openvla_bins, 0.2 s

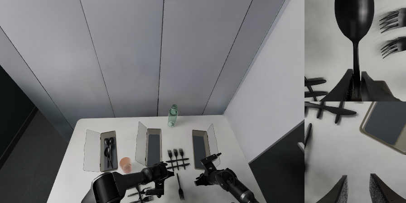R 281 403 790, -7 43 90, 94 -27 20, 26. L 33 429 840, -1 54 84, -100 6 -6, 7. Camera 976, 1 -68 -73

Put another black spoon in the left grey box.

128 128 128 128 128 128 73 122 124 126 126 120 117 0
